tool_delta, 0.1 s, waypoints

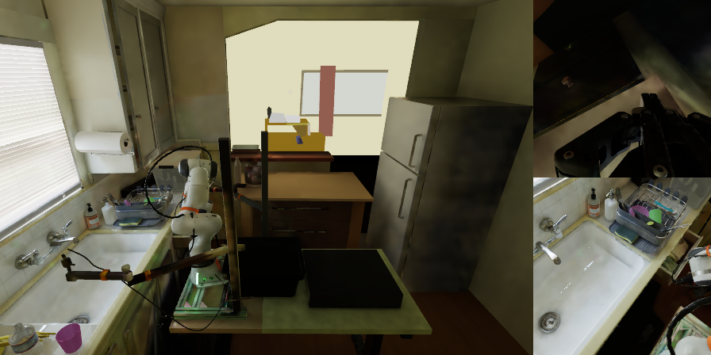R -524 1140 1632, -36 93 -3, -46 -20 -87, 0. Camera 1177, 0 37 93, 100 0 0

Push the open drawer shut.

R452525517492488501500
